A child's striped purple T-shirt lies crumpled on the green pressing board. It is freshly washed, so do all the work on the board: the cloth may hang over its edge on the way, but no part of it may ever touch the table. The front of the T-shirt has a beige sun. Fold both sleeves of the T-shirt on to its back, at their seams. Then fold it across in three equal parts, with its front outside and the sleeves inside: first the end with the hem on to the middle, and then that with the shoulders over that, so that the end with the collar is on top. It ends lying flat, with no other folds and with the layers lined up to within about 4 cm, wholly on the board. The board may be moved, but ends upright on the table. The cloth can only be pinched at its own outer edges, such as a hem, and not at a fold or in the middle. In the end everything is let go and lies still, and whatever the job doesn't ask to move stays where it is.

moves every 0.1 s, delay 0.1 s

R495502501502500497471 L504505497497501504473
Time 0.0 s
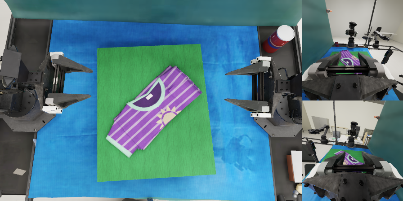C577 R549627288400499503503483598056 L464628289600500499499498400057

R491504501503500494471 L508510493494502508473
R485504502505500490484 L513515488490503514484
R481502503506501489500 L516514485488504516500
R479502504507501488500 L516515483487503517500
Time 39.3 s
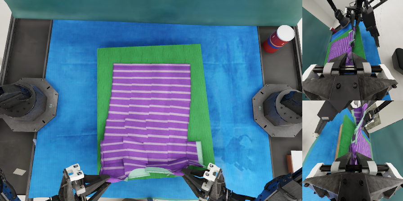C577 R527670232417539541494422562011 L475656228584544532500560420012

R530502508 L528518495
R526502507 L525514496500498498490
R519502506 L519507498499498498490
R513502506 L512505502503497500490
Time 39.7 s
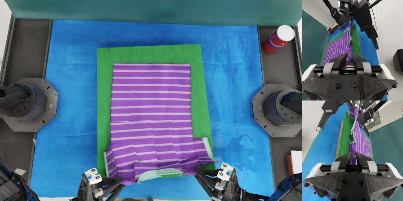C577 R536670233417539540494422562011 L483666225584544533499561421012

R509502506 L507505506507495501490
R507502506 L505501507507495501490
R504501505 L502499508506495501490
R502501505 L500497509506495501490
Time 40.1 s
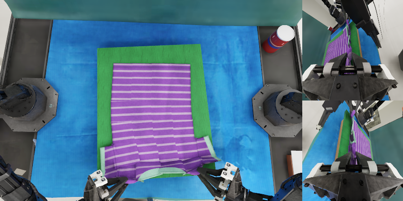C577 R538670233417539541494422562011 L484670226581543539499567426012

R501501505 L499496509507495501490
R500501505 L499495509507496501490
R500502505 L499494507505496500490
R499501505 L499494507504496500490
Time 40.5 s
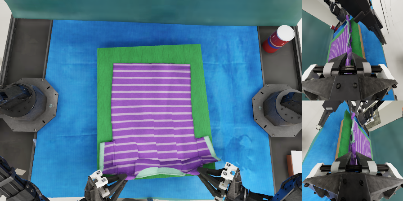C577 R538670233417539541494422562011 L484672228578542546499574433012

R499501505 L498495506505496500490
R499502505 L499494505503497500490
R499501504 L500492503
R499502505 L501490501
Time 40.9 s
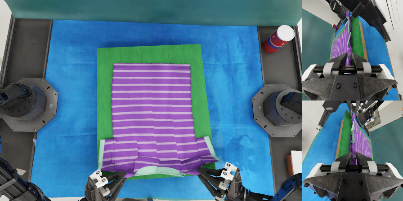C577 R538670233417539540493422562011 L483674230576541550499578438012

R499502505 L501490501
R499502505 L501491501
R500502505 L501492501
R499501505 L501493501
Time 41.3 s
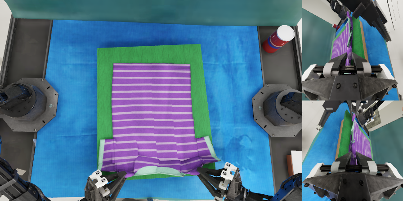C577 R538670233417539540493422562011 L483673230576540551500578438012

R500501505 L501494501
R500502505 L501494500
R499501505 L500496500
R500501505 L500498500
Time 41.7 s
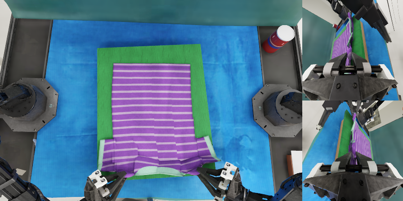C577 R537670233418539541494422562011 L483672230576540551501578437012

R500501504
R500501503
R500501503
R500501503
R501501502
R501501502
R500501502
R500501502
R500501502
R500501502
hold
R500501502
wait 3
R501501502
hold
R500500501500500500517 L500500500500500500517
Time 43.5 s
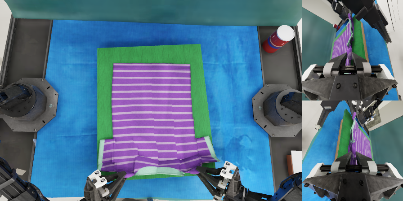C577 R537671234418540541494422563011 L483671230576540551501578437012

R500500501500501500517 L500500500500500500517
R500500502501500501513 L500500500500500500514
R499496501
R499495500
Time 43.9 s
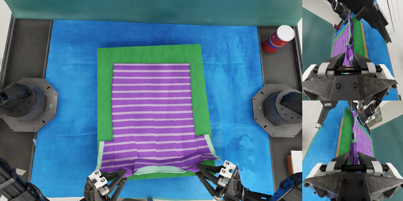C577 R538672234419541542494423564027 L483671230576540551501578437027

R499495499
R499497499
R505492497498502500500 L495495497498497500500
R511487494497505499500 L490490494497495501500
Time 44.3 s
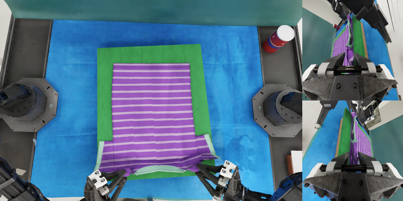C577 R538672234418540542494422563027 L483671230576540551501578437028

R519479490493510498500 L481482489493489501500
R525472485490513498500 L475477485490486501500
R521476489488515497500 L478482491489483502500
R514483495487516497500 L484490498488482502500
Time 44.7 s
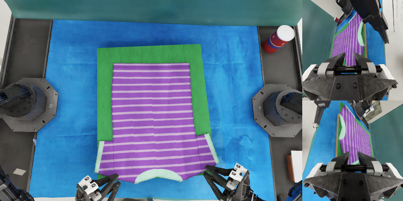C577 R544667233426545550501426568027 L477665227568545558510573432028

R507489501487517496500 L490496505488481502500
R504492504487518497500 L494499509488480501500
R501493507487519497500 L495501511488479502500
R501493507487518497500 L496502511488480502500
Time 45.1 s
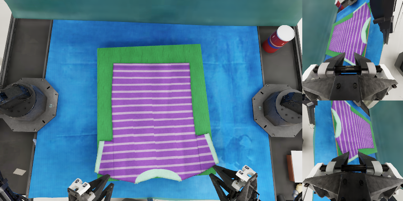C577 R548665234440555558513435575027 L473663228553555564524563426028

R501493506487517497500 L495502511489480502500
R501494505487517498500 L495501511488480502500
R501493505487518498500 L496501511488480502500
R502493505487518497500 L496500510488480502500
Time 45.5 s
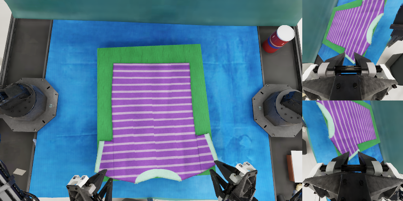C577 R549665238456565562527443578027 L472663231536565567540553426028

R501492505486518497500 L495499510488480501500
R501492505486518498500 L494498509488481501500
R500493504487517498500 L495499509488481502500
R501493504487517498500 L495500509488480502500
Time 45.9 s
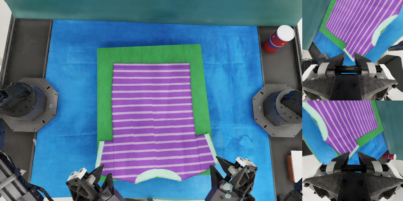C577 R550665241473574561542452577027 L470663235519575563556544430028

R501495504487517498506 L495502509488480502506
R501496505487518498506 L495503509488480501506
R500498505487518498500 L495505510488480501500
R500499505487517498500 L495507510488480502500
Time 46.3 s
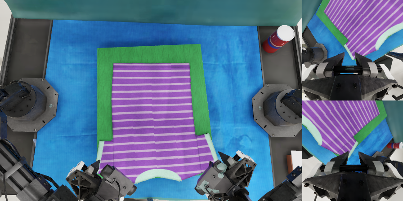C577 R551666244490582556557459571032 L469663238504584555571536440033

R500500504487517498500 L494510511488481503500
R500500504486517498500 L493511510488481503500
R500500504486517498500 L493510510488480503500
R500501505487518498500 L492511510488480503500
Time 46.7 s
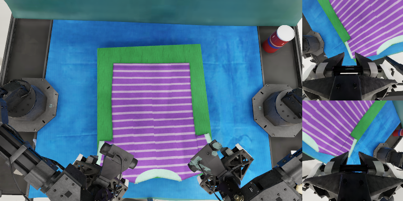C577 R552667247504589545570465562033 L467664241491591541583530453033

R501502505487517498500 L493511510488481503500
R502503505488517498500 L493510509489481503500
R502503505488517497500 L493510508489481503500
R502503505489516497500 L493510508489482503500
